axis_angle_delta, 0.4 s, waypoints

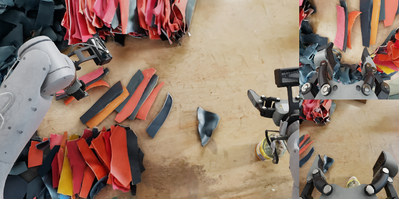R 462 -237 205, 81 14 -57, 16 -99 -2, 121. L 481 252 115, 17 -5 -98, -80 -59 -11, 62. Camera 191 50 1025, 27 1 -96, 4 -100 0

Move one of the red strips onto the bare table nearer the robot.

left position: 0.2 -1.0 -1.1; rotation: 0.49 0.65 -0.59 5.4
